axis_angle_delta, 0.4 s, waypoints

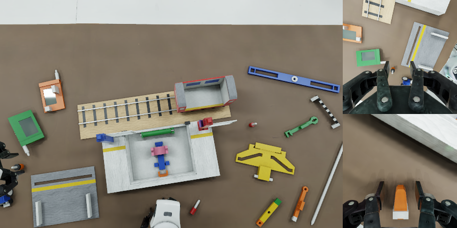R 264 48 16, 16 12 -98, 60 -80 0, 48. L 418 402 258, 0 -1 -100, -91 -40 1, 44. Camera 454 15 873, 15 -1 -99, 0 -100 1

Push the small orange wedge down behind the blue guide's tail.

right position: 0.0 0.0 0.0; rotation: -0.02 0.83 0.56 0.1; gripper: 0.5
left position: -0.1 0.0 0.0; rotation: 0.60 0.72 -0.34 0.1; gripper: 4.4
